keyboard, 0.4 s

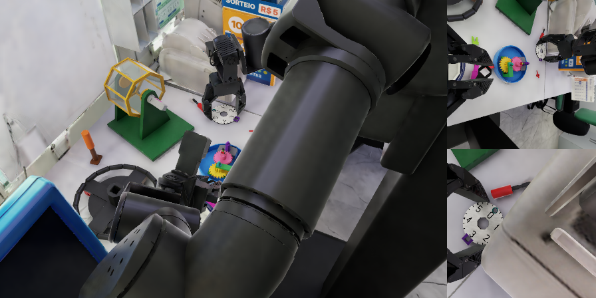R 4 849 846, -1 100 0, 96 0 30, 83. L -27 736 505, 30 71 64, 91 0 -42, 26. Camera 847, 0 77 64, 100 0 0

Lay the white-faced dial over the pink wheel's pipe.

R> a4 r41 s8 x10 L> x11
